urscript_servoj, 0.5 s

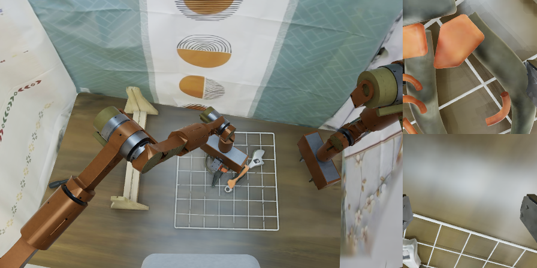R joints 43 85 -84 -105 161 4 103, 385 -343 106, 0 -1 -100, -94 -34 0, 62. L joints -41 114 77 -59 1 -44 -9, 433 -68 21, -1 2 -100, 56 83 1, 65. Camera 97 -3 1206, 35 0 -94, 1 -100 0
servoj([0.7577, 1.4878, -1.4609, -1.8297, 2.8166, 0.0700, 1.7982]) # right
rq_move(66) # right
servoj([-0.7207, 1.9853, 1.3467, -1.0219, 0.0134, -0.7757, -0.1591]) # left
rq_move(57) # left

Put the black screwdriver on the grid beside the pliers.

servoj([0.7563, 1.4914, -1.4544, -1.8266, 2.8154, 0.0705, 1.7961]) # right
rq_move(68) # right
servoj([-0.7202, 1.9851, 1.3464, -1.0219, 0.0145, -0.7753, -0.1593]) # left
rq_move(16) # left
